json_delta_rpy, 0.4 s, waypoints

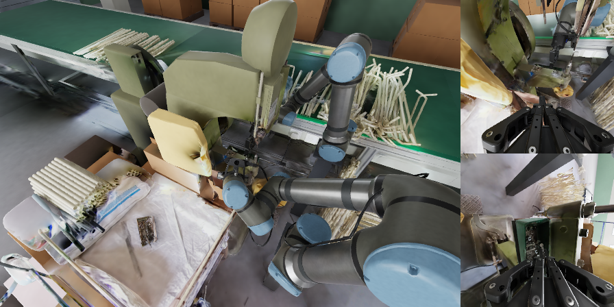R 415 -21 105, 7 70 -71, 7 71 70, 4. L 369 225 244, 37 -65 -67, -91 -39 -13, 0. Camera 123 682 984, 32 -57 -76, -87 -49 0

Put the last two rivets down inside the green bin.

{"right": {"position": {"x": 0.7, "y": 1.5, "z": -8.2}, "rotation": {"roll": 0.2, "pitch": 0.0, "yaw": 0.0}, "grip": 0.21}, "left": {"position": {"x": 0.1, "y": 0.0, "z": 0.1}, "grip": 0.01}}
